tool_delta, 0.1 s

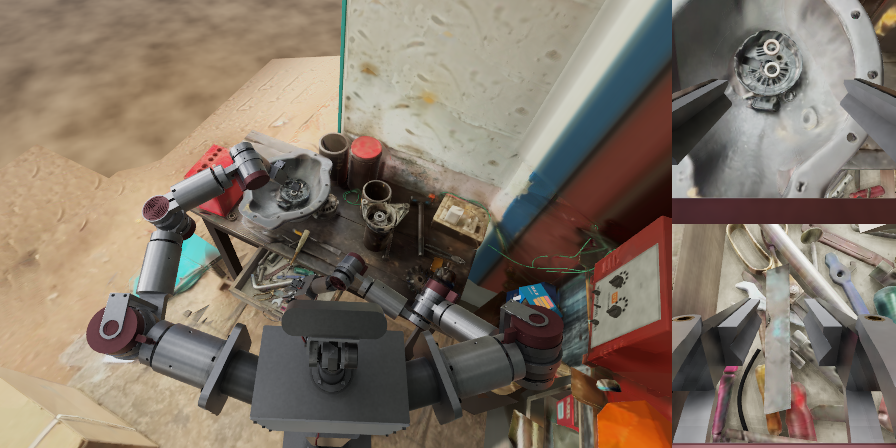R -146 1245 524, -52 82 24, 41 0 91, 35. L -150 956 809, 22 87 43, 89 0 -46, 82. Camera 1208, 2 83 56, 100 -2 0

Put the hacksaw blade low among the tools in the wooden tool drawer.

R499500503501500500501 L500500500500500500501
